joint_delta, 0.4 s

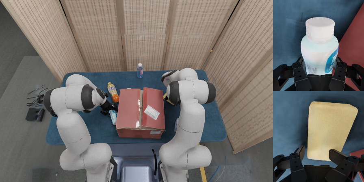R joints -3 30 -1 -125 53 156 25, 570 -275 24, 19 31 -93, -84 54 0, 54. L joints 9 19 -7 -141 -37 135 -27, 390 184 33, -26 -47 -84, 33 -86 38, 55. Camera -177 -25 1211, 55 2 -83, -1 -100 -2

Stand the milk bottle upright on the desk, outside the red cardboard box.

R501493493499484491503446 L529435505473501451597460
